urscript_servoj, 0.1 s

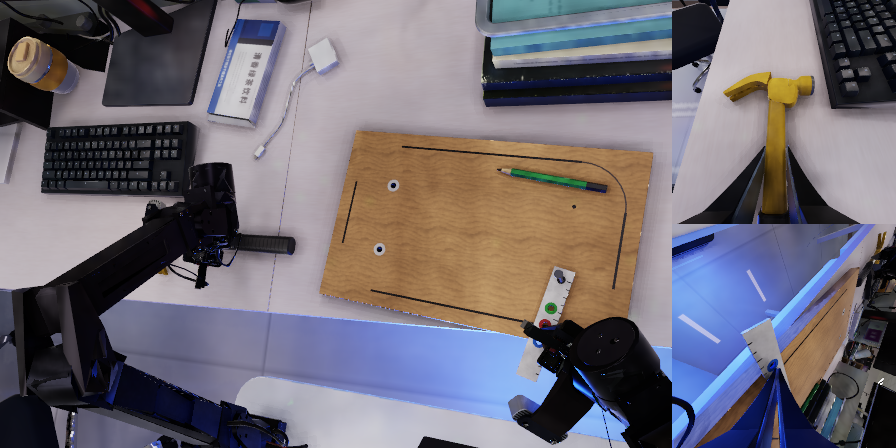R joints 39 70 18 8 -16 -106, 198 -81 35, 35 63 -70, 32 62 72, 0. L joints 11 103 50 -22 -44 -74, 288 479 15, 1 71 -71, 100 0 1, 22. Camera 156 -177 830, 18 44 -88, 14 -90 -42
servoj([0.6795, 1.2249, 0.3097, 0.1310, -0.2739, -1.8520]) # right
rq_move(255) # right
servoj([0.1963, 1.8041, 0.8713, -0.3855, -0.7748, -1.2839]) # left
rq_move(190) # left

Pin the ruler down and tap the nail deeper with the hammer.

servoj([0.6800, 1.2281, 0.3125, 0.1192, -0.2724, -1.8498]) # right
servoj([0.1939, 1.7896, 0.8796, -0.4086, -0.7777, -1.2873]) # left
rq_move(255) # left
